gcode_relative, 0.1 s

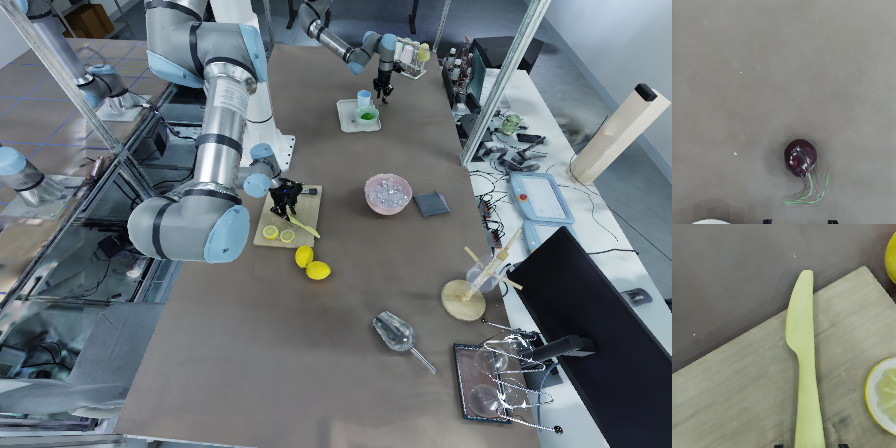R 188 -429 49, 22 -12 -97, -49 -87 0, 36. L 582 457 55, 0 0 -100, 71 -70 -1, 38. Camera 418 -1145 1008, -3 58 -81, 100 7 1

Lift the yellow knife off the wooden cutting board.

T1 G91 G1 X0.0 Y-0.3 Z-1.1 A0.0 B0.0 C0.0 S35.9
